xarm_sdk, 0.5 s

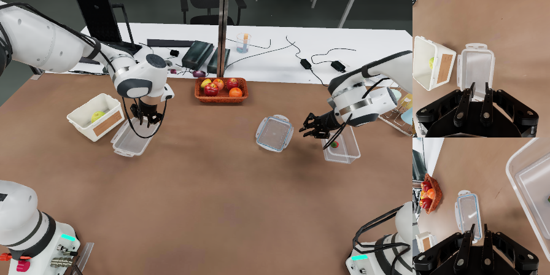R 519 -401 86, 26 48 -84, -43 -72 -54, 26. L 490 319 126, 7 31 -95, -12 -94 -32, 29. Camera -177 -4 857, 64 5 -77, 7 -100 0
right.set_servo_cartesian([519.5, -401.1, 85.6, -147.2, 1.1, -30.2])
right.set_gripper_position(250)
left.set_servo_cartesian([489.5, 319.0, 126.0, -161.5, -1.6, -7.8])
left.set_gripper_position(283)

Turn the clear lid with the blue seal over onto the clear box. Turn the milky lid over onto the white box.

right.set_servo_cartesian([527.5, -389.2, 62.0, -143.4, 0.4, -26.1])
right.set_gripper_position(252)
left.set_servo_cartesian([485.6, 295.2, 93.9, -159.6, -0.1, -12.0])
left.set_gripper_position(286)
